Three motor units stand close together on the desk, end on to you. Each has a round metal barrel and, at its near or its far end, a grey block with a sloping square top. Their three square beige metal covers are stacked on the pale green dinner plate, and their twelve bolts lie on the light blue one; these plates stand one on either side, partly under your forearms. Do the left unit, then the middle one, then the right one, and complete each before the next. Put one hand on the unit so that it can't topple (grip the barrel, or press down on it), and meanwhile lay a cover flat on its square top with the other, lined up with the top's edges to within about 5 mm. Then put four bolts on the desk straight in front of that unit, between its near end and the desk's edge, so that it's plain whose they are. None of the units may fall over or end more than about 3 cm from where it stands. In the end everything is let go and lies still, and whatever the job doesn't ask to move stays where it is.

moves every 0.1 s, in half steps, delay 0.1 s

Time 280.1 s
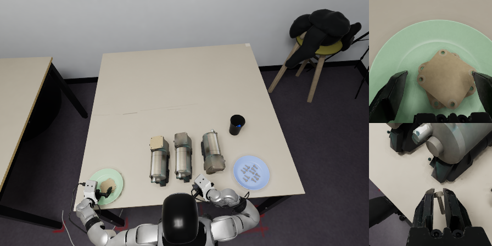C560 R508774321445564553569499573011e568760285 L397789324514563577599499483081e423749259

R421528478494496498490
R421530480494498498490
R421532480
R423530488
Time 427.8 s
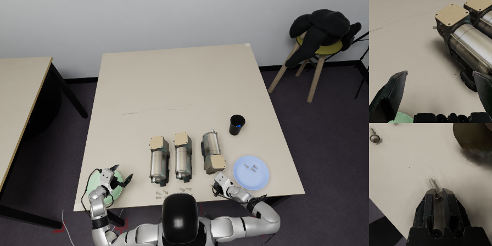C560 R538794326450574545567500574010e583735275 L432756334547536581587498450081e424751256

R492504493500498500507
R494504496
R492504493
R494504494
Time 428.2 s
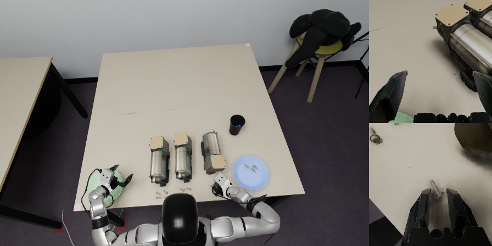C560 R537794325450574545567500574019e583735275 L432756334547536581587498450081e424751256

R496502496
hold
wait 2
R508478505498502498500
R517454509496502498500
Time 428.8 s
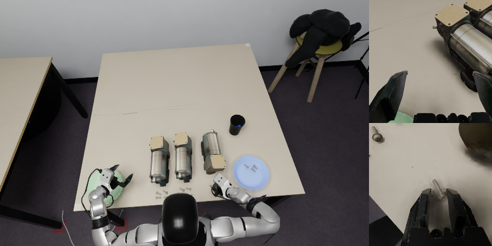C560 R537794325451575544566499575019e583734275 L432756334547536581587498450081e424751256

R532446521494504498500
R542452529492506499500
R553464536494508498500
R561470539494508496500
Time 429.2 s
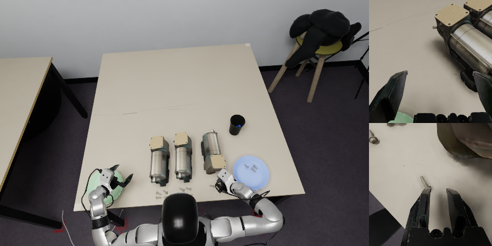C560 R544786328454578542567500574019e583726276 L432756334547536581587498450081e424751256

R567476539496510498500
R571478540496514498500
R575480538498520498500
R577482536498526496500
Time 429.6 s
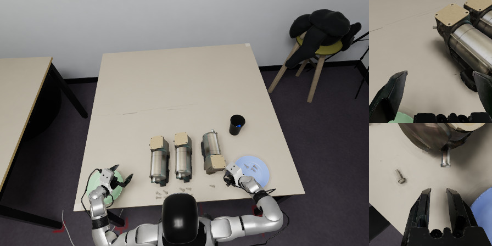C560 R555784334458580542572501569019e582725277 L432756334547536581587498450081e424751256

R580486534500530498500
R580486534502534500500
R578490532504536502500
R578492528506538504500
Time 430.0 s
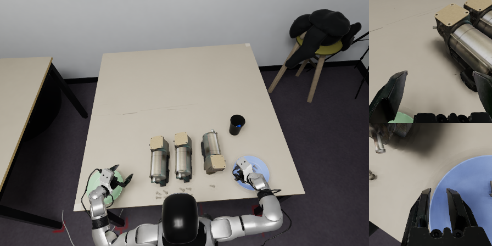C560 R569783339468582548583500555019e582726277 L432756334547536581587498450081e424751256

R578498526506540504500
R576500524508540505500
R555498518506530502500
R549498514508528501500
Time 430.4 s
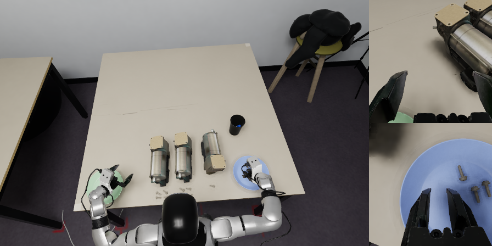C560 R580785342477580555593501537019e583728278 L432756334547536581587498450081e424751256

R543500511508526503500
R543500513508526503500
R535494515508522501500
R529496512506520500500
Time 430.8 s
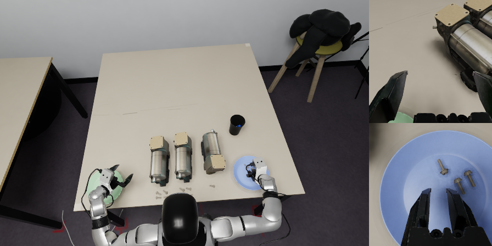C560 R586787343485579559597501524019e583730277 L432756334547536581587498450081e424751256

R523498510506518500500
R521500510506518500500
R521498510506516500500
R521498512506516500500
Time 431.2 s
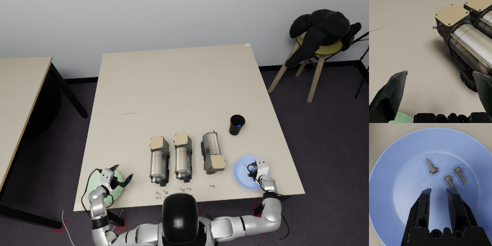C560 R589788343489579561599500517019e583731277 L432756334547536581587498450081e424751256

R521498510504516500500
R517496509504514500500
R511492507504508502500
R508490507504506502500
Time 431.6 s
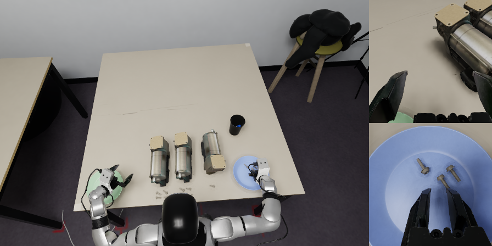C560 R591790343494578562600500510019e583733278 L432756334547536581587498450081e424751256

R505490508
R505490508
R506490506
R506492504
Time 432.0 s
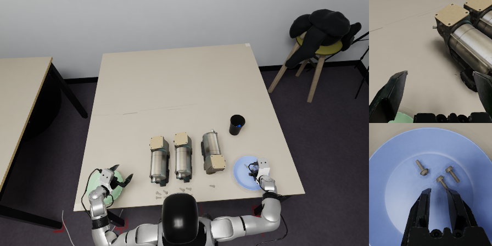C560 R591789344494578563600501509019e583733278 L432756334547536581587498450081e424751256

R504492504
R504494502
hold
hold
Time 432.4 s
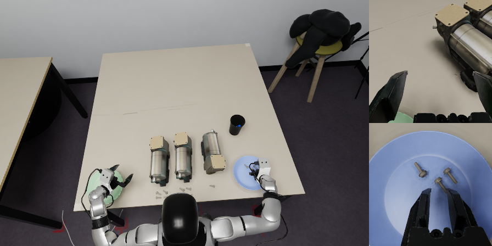C560 R592788344494577563600501508019e583733278 L432756334547536581587498450081e424751256

hold
hold
R499512518
R497522534
R502536526
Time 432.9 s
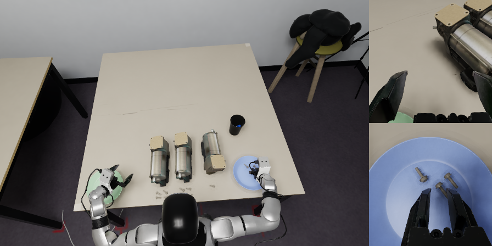C560 R590788349493575566600503508019e582735279 L432756334547536581587498450081e424751256

R510544503492500493500
R508536495494498496500
R502526498
R500516498
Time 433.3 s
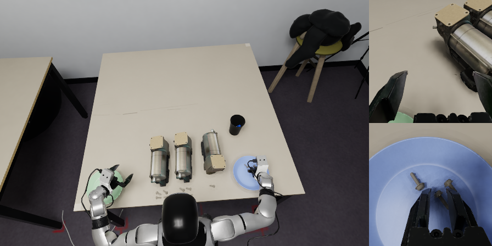C560 R592794350495577564600501507019e581739283 L432756334547536581587498450081e424751256

R498508500
R496504500500498498481
R496504500498498498481
R496504500498498498490
